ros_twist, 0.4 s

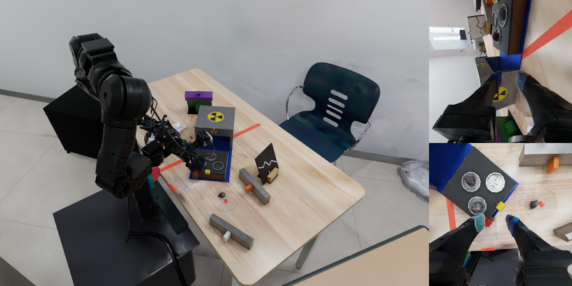R 207 -131 96, 51 0 -86, -5 -100 -2, 35. L 209 60 78, 61 -68 -41, -32 26 -91, 22. Camera -124 -718 825, 41 61 -68, 83 -56 0

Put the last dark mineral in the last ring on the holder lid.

right_twist: {linear: {x: -0.012, y: -0.185, z: -0.082}, angular: {x: -0.04, y: -0.16, z: -0.24}}
right_gripper: {position: 0.034}
left_twist: {linear: {x: 0.000, y: 0.000, z: 0.000}, angular: {x: 0.00, y: 0.00, z: 0.00}}
left_gripper: {position: 0.022}
